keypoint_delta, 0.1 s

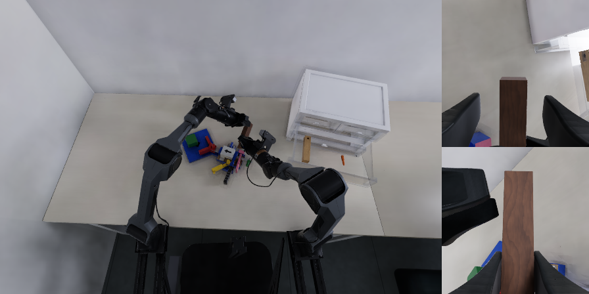R 92 865 483, -40 45 80, 63 77 -12, 24. L 87 833 543, 70 70 12, 68 -62 -39, 52. Camera 992, -1 89 46, 100 1 0

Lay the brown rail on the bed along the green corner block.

R500500500507509499493491501 L506507501499502504505497499
